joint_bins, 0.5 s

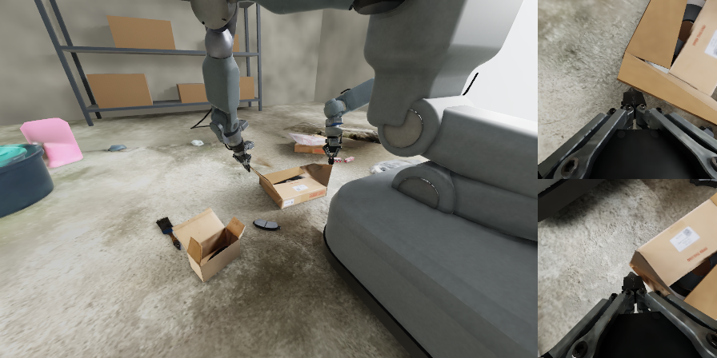R joints -6 60 -67 79 -4 12 -65, 311 -56 129, -36 22 -91, 53 85 0, 0. L joints -23 -40 119 -73 -69 -4 23, 462 330 134, 21 -37 -91, -88 -48 -1, 0. Camera -368 635 569, 78 -39 -48, -45 -89 0

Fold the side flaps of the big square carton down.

130 155 131 119 133 111 123 0 113 125 125 97 123 152 111 0
